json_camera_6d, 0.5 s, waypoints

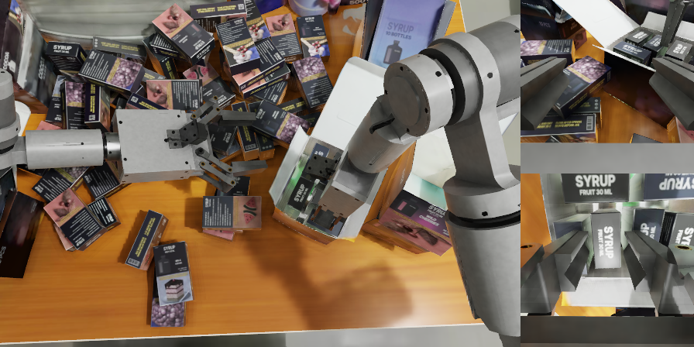R 108 41 634, -2 28 96, 47 -84 26, 31. L -7 -48 635, 89 -6 46, 21 94 -28, 67. Camera 728, 2 -28 -96
{"right": {"position": [0.108, 0.041, 0.634], "rotation": [-0.882, -0.456, 0.119, 0.471, -0.843, 0.258], "gripper": 0.031}, "left": {"position": [-0.007, -0.048, 0.635], "rotation": [0.414, -0.342, -0.844, 0.210, 0.938, -0.277], "gripper": 0.067}}

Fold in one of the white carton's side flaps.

{"right": {"position": [0.109, 0.038, 0.621], "rotation": [-0.881, -0.458, 0.118, 0.472, -0.843, 0.257], "gripper": 0.038}, "left": {"position": [-0.007, -0.048, 0.635], "rotation": [0.413, -0.346, -0.842, 0.213, 0.936, -0.281], "gripper": 0.068}}
